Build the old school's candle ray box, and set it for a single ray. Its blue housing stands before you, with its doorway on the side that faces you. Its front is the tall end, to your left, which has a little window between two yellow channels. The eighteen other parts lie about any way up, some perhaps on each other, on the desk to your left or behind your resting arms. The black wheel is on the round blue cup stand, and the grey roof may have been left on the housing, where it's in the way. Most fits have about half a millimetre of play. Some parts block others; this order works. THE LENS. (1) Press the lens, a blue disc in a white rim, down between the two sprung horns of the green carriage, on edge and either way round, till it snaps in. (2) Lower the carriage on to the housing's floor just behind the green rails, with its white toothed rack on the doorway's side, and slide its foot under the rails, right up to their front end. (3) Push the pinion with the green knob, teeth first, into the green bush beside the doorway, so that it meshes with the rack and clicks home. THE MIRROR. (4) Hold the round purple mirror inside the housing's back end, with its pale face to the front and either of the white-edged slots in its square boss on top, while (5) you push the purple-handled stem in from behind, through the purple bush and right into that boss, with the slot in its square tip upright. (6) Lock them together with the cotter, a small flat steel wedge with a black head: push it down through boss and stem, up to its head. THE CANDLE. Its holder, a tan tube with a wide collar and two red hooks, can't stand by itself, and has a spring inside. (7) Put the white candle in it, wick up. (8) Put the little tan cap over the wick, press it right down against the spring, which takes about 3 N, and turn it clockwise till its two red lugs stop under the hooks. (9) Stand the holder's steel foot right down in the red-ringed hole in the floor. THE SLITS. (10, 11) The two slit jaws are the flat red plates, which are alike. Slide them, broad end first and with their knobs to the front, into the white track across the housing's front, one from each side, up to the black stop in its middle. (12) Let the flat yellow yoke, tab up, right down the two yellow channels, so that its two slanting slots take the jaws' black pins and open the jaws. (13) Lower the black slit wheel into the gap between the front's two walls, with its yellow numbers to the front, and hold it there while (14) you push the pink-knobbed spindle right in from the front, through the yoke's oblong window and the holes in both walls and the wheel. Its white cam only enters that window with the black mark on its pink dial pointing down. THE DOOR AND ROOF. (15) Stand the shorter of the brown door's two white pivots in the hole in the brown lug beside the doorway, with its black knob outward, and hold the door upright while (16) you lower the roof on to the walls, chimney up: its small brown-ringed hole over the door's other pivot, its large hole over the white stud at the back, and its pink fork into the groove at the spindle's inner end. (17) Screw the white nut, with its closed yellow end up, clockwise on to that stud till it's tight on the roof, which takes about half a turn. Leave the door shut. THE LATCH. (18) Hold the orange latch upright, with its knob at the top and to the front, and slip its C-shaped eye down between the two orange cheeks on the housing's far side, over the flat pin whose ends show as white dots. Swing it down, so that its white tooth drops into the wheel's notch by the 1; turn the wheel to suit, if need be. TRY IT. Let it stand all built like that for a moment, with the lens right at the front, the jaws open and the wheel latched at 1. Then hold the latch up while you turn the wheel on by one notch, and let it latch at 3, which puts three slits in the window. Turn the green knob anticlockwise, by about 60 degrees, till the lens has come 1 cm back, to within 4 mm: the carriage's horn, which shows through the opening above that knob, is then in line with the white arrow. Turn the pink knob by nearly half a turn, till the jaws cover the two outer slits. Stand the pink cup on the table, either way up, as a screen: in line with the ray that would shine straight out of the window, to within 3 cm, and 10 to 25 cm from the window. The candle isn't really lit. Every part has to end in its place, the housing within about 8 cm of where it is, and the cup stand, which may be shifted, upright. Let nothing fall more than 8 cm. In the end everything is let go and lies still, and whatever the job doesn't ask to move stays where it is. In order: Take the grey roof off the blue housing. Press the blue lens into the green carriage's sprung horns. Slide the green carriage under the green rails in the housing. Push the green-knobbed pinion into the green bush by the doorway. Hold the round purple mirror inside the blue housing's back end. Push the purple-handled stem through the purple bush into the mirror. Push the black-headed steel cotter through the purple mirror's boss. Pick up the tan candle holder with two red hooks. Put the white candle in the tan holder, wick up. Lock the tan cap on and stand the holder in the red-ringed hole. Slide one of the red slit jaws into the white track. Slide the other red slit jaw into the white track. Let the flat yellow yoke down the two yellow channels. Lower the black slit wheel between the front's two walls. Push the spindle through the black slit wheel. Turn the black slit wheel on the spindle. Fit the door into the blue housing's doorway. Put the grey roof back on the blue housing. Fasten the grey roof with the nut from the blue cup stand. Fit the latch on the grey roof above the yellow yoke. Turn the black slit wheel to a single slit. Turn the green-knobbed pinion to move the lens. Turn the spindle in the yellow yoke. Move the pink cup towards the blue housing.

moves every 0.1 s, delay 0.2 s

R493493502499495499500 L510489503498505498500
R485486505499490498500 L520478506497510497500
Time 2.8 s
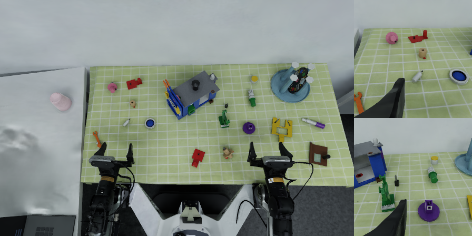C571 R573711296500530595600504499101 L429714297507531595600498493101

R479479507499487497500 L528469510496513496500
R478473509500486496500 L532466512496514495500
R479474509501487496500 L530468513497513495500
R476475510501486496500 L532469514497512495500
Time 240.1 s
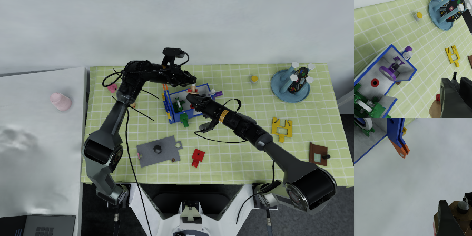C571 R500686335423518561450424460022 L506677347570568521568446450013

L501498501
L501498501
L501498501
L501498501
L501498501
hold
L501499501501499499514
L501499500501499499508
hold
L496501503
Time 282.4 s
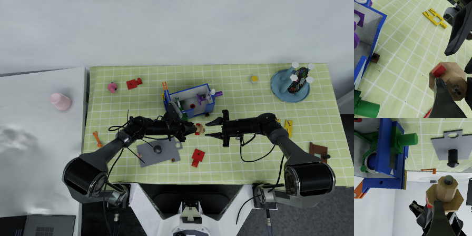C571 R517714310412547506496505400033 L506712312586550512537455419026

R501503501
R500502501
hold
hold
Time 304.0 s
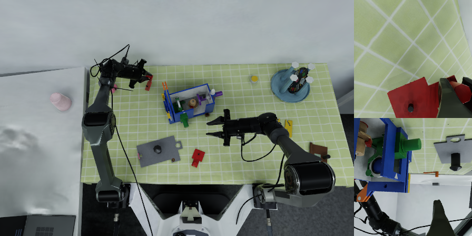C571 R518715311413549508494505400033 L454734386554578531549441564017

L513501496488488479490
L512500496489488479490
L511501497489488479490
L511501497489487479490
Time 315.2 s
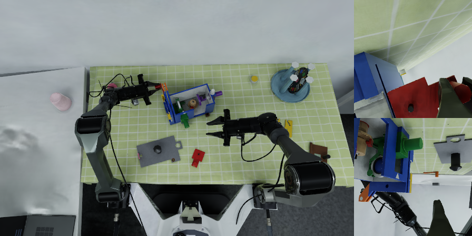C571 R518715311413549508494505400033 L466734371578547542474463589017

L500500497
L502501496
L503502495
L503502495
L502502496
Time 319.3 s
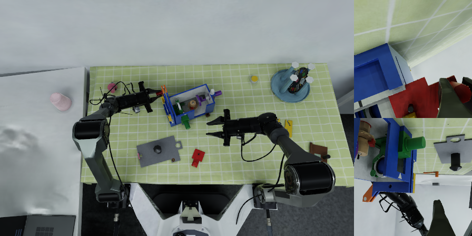C571 R518715311413549508494505400033 L467734362577546544471464589017

L510499489500503500490
L511499488500504500490
L511499489500504500490
L511499491500505500490
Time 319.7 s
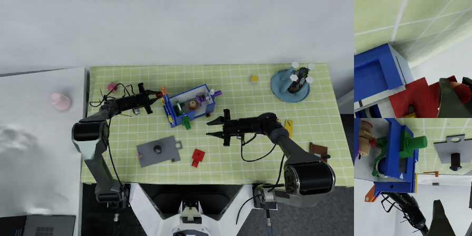C571 R518715311413549508494505400033 L467734361576547545470464588017

L511499492500505500490
L512498492501505500490
L512498492501505500490
L511499492501505500490
L511499493501505500490
L510499493501505500490
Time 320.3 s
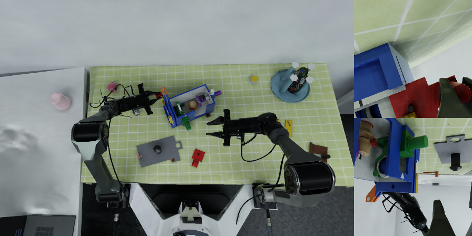C571 R518715311413549508494505400033 L467734360576547545469465588017

L509499494501504500490
L507499495501503500490
L504499497
L502499498
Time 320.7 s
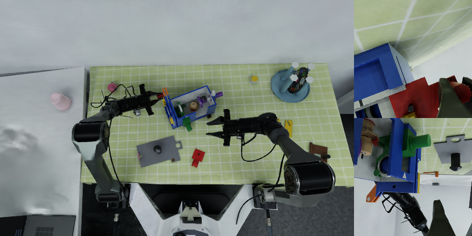C571 R518715311413549508494505400033 L469734359577547544471465589017

hold
hold
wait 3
L500499500500501500514
L500499501500501500505
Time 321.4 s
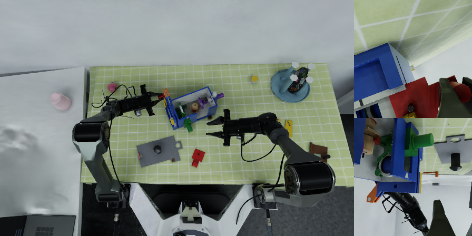C571 R518715311413549508494505400033 L469734358577547543472465589017

hold
L493503508498495500500
L493503508497495500500
L493503507497495500500
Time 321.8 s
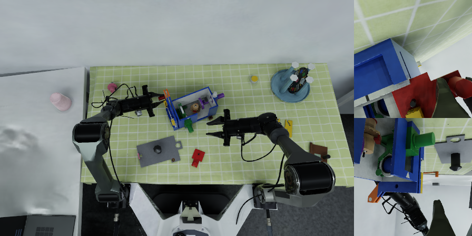C571 R518715311413549508494505400033 L471733356580546539478462590022

L494503507498495500500
L494503506499496501500
L494503506499496501500
L494503506499497501500
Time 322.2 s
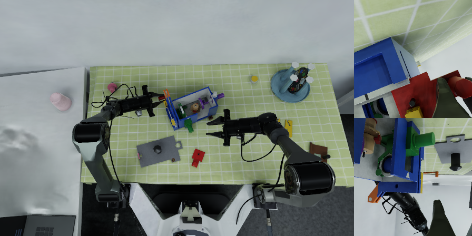C571 R518715311413549508494505400033 L471733356580546539477463590021

L495503505500497501500
L495502504
L496501503
L497501502
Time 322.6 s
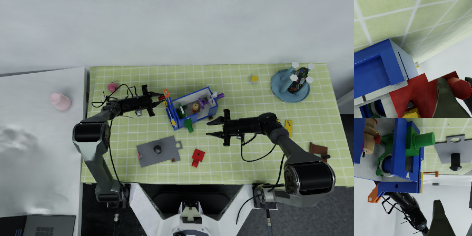C571 R518715311413549508494505400033 L471733357579546540475464590021

L497501501
L498501501
hold
hold
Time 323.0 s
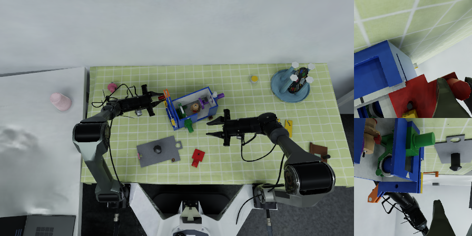C571 R518715311413549508494505400033 L471734357579546541475464590021

hold
L499501500500499500500
L499501500500498500500
L498501499499497500500
L499502498499497500500
L499501498499497500500
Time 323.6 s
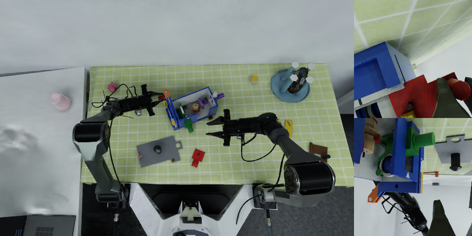C571 R518715311413549508494505400033 L470734358578546542474464589021

L499499498499498501500
L500498498
L500497498499499500500
L501498497498499500500
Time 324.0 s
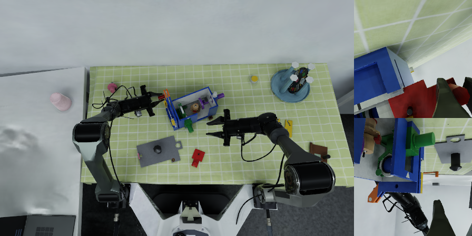C571 R518715311413549508494505400033 L469735358576548544471464589021

L501499497
L502500495498499501500
L502500494
L503501493498500501500
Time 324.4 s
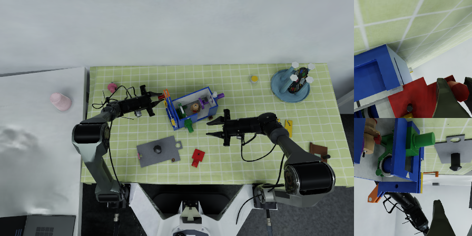C571 R518715311413549508494505400033 L469734358575548545470465589021

L503501492
L504501490
L505502489498502500500
L506502489501499499500
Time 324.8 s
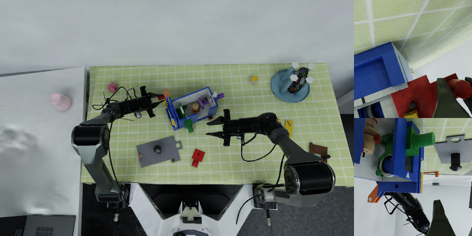C571 R518715311413549508494505400033 L469734356574549545469466589021

L505502491500500499500
L505502494
L504503496
L504503496
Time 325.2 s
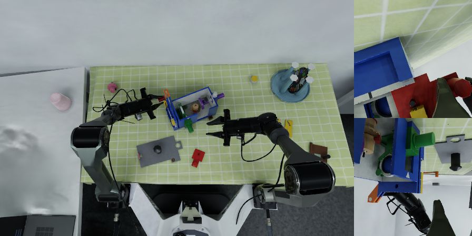C571 R518715311413549508494505400033 L470734354574549546468466588021

L503503496
L503503496
L503503497
L502502497
L502502497
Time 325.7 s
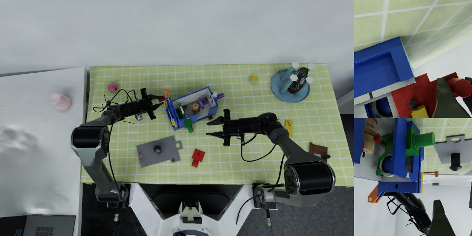C571 R518715311413549508494505400033 L470734354574549546468466588021

L502502497
L502502497
L502502498
L501502498
L501502498
L501502498
L501501498
L501501498
L501501498
L501501498
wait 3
L501501500499502500500
L502501501499503501500
L501502502499503501500
L500502504
L501502502
L502502499
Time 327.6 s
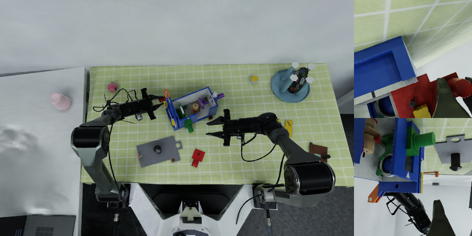C571 R518715311413549508494505400033 L471734353575549544470466589021

L503502497502498499500
L503501495501499499500
L503500496
L503500497
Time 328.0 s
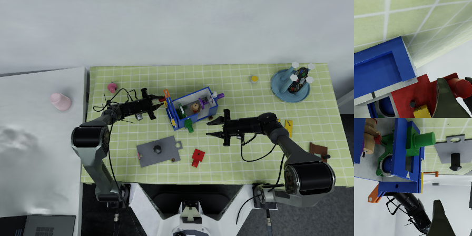C571 R518715311413549508494505400033 L471734353575549544470466589021

L502500498
L502500498
L502500498
L502500499
hold
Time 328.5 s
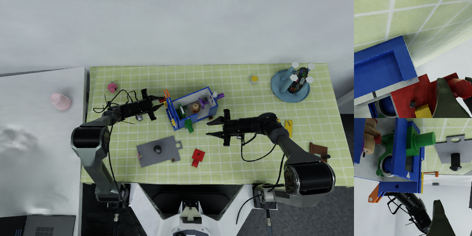C571 R518715311413549508494505400033 L471734353575548545469466589021

hold
L501501500499501501500
L501501500498502501500
L501502500498501501500
L501502501
L500502502
L500502502499500502500
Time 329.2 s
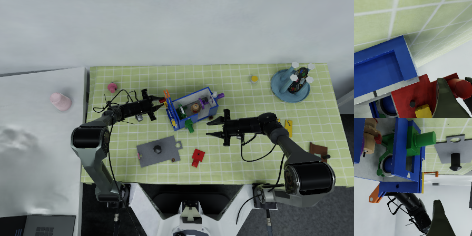C571 R518715311413549508494505400033 L471734352575549544470467589021

L501502501501497500500
L501502501501499501500
hold
hold
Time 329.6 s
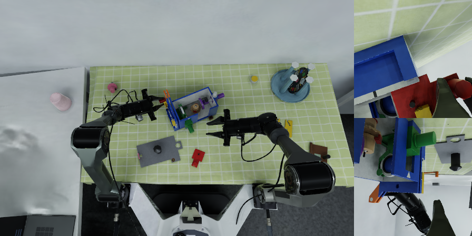C571 R518715311413549508494505400033 L471734352575549544470466589021

hold
hold
L500502500498500500500
L499502500497501501500
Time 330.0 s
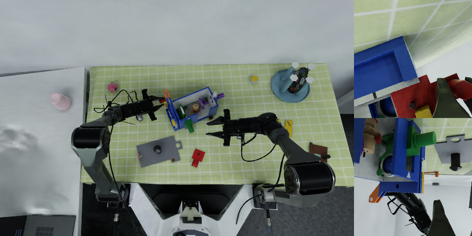C571 R518715311413549508494505400033 L471734352575549545470466589021

L499502501
L499502501
L499502502502497499500
L498501502501498499500
L498501502
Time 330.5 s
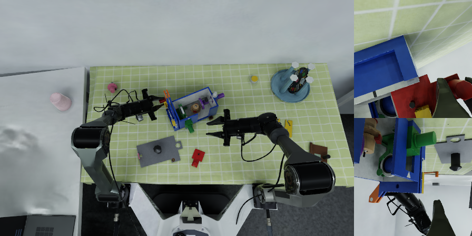C571 R518715311413549508494505400033 L472734352575550543470467590021

L498501502
L498501501
L498501501
L498501502
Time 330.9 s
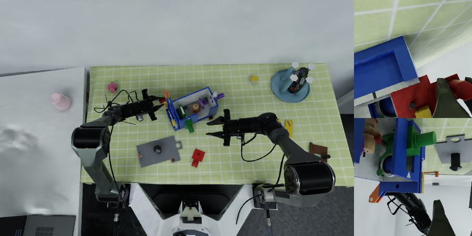C571 R518715311413549508494505400033 L472734352575549544469467589021

L498501501
L499501501
L499501501
L499501501
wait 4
L498501501499500501500
L498501501498501502500
L498500501
L498501501
L498501501499501502500
L498501501
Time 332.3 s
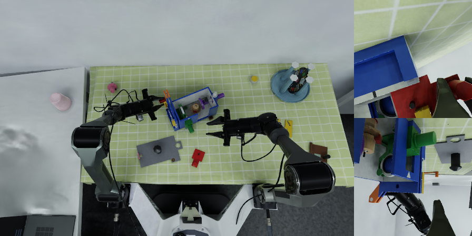C571 R518715311413549508494505400033 L472734352575550543470468590021

L498501501499501503500
L498501501499501503500
L498501501499501503500
L498501500498501502500
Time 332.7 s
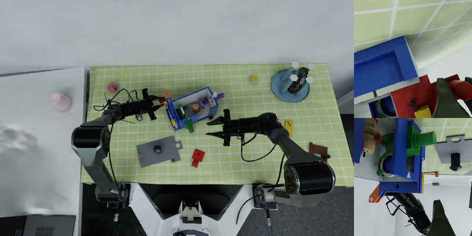C571 R518715311413549508494505400033 L472734353575551542472468590021

L499501500498501502500
L499501500498501502500
L499501500499502502500
hold
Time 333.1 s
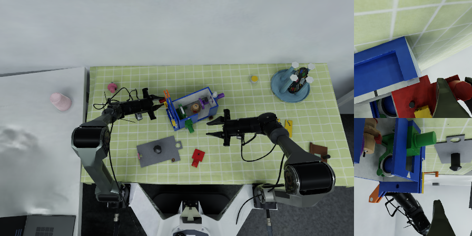C571 R518715311413549508494505400033 L472734352575553539474469591021

L500500499499502502500
L501500499
L502500497
L503500495
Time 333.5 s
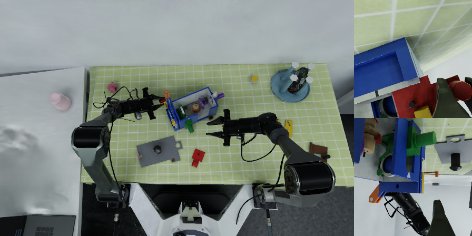C571 R518715311413549508494505400033 L471734352575555538476470592021

L504500493
L504500491
L505499490
L506499489
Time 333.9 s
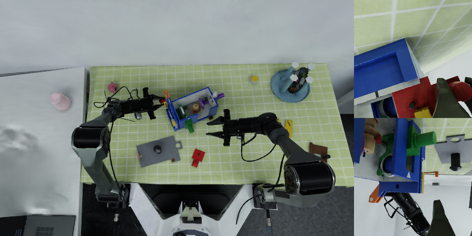C571 R518715311413549508494505400033 L471735352574556538476469592021

L506499490
L505499493
L504499494
L504499495
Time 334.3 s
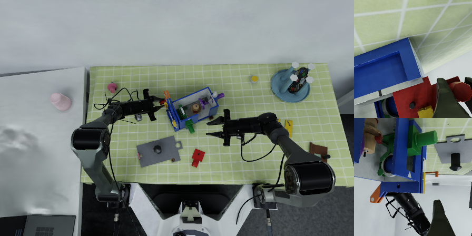C571 R518715311413549508494505400033 L472735351574556538475470592021

L504499495
L504499495
L504499496
L503499497
L502499498
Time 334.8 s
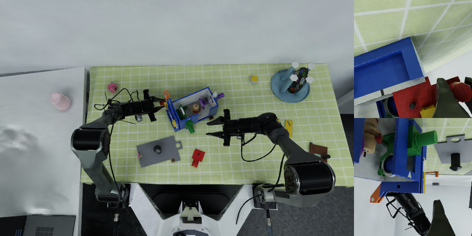C571 R518715311413549508494505400033 L472735350574556538476470592021

L502499498
L502499499
L502499499
L502499499
L502499499
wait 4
L499500501
L498500502
L497500502500500500500
L496502502500499501500
L497502501
L499501498
L499501497
L500500497
L497499500
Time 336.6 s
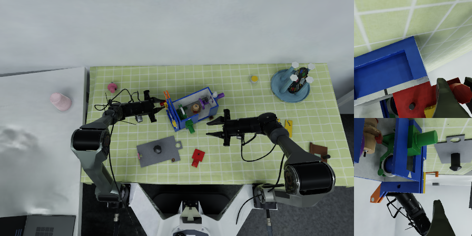C571 R518715311413549508494505400033 L473735348574556537477470593021

L497499500
L497499502
L497499503
L496499504
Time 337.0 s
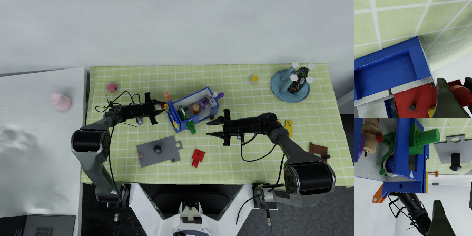C571 R518715311413549508494505400033 L474735346574556536477471593022

L496499505
L496499505
L496499505
L496499505
L496499504
L496499504
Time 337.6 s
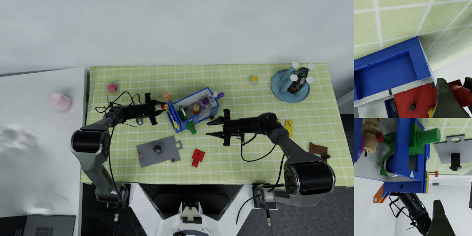C571 R518715311413549508494505400033 L474735346574556536477470593022

L497499504
L497499503
L497499503
L497499503
L497499503
L497499503
L498499503
L498499502
L498498502
L499498502
L499499502
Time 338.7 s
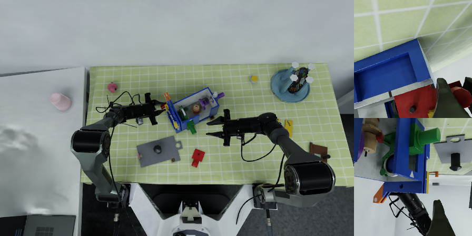C571 R518715311413549508494505400033 L473736346574557537477470593021

L499499502
L499499502
L499499501
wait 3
L499500501
L498501501
L493497498
L489493495
L486489492
L487486490
L488485489
L488486489
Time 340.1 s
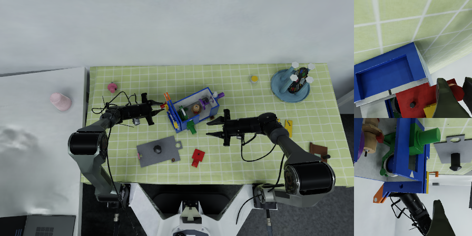C571 R518715311413549508494505400033 L469734345573558538477469592021

L493490492
L498494494
L501496496
L502497497
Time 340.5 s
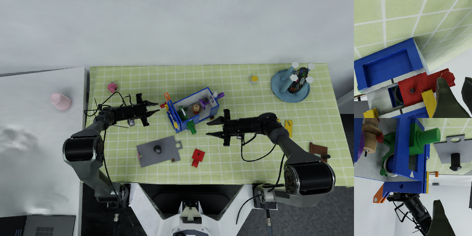C571 R518715311413549508494505400033 L465731343573557538477469592021

L502497497
L502497498
L502497498
L501498499
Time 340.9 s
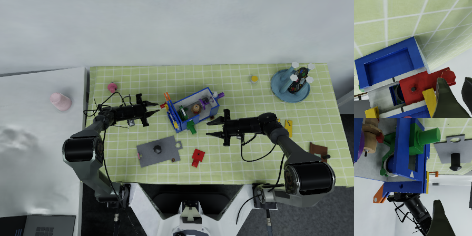C571 R518715311413549508494505400033 L465731343573557537477469592021

hold
hold
hold
R509501504499505499500 L500499500503503504500
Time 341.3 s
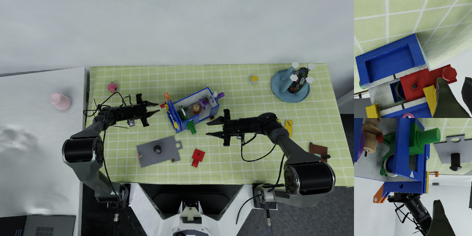C571 R518715311413549508494505400033 L465730343574557537477470592021

R518502509499509499500 L500498499507506507500
R529502514498514498500 L500496499512510511500
R535503516498517498500 L499495501515512513500
R526503511498513498500 L499495502517514514500
R514503505499507499500 L499494503517514515500
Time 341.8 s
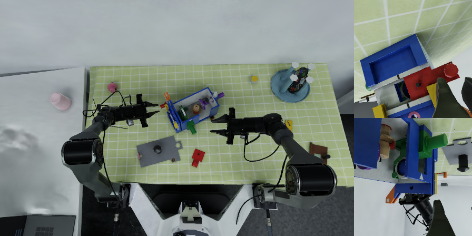C571 R524715314414549515485504401033 L465729341573559536485463592021

R505502500500503499500 L499493504518514515500
R503502498 L500492504518514514500
R503501499 L500492504518514514500
R502501499 L500491504518514514500
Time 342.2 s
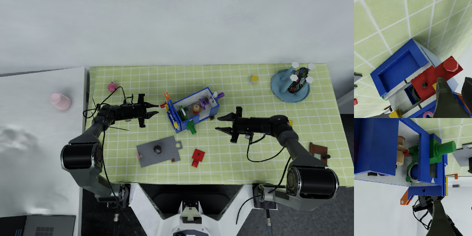C571 R528715316416550521477503403033 L465727340571562534506447585021

R502501500 L499491505519514515500
L499490505519515515500
L500490506519515514500
L500489506518515514500
